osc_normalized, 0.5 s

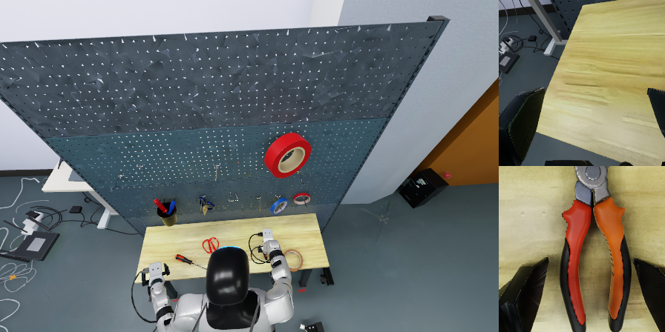R 313 -140 15, 31 0 -95, 3 -100 1, 68. L 205 405 88, 75 46 -48, 34 -89 -31, 82. Camera -91 -58 1198, 63 0 -77, -1 -100 -1

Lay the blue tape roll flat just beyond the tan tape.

[-0.041, -0.002, 0.117, 0.002, 0.003, 0.001, -0.67, 0.000, 0.000, 0.000, 0.000, 0.000, 0.000, -1.00]
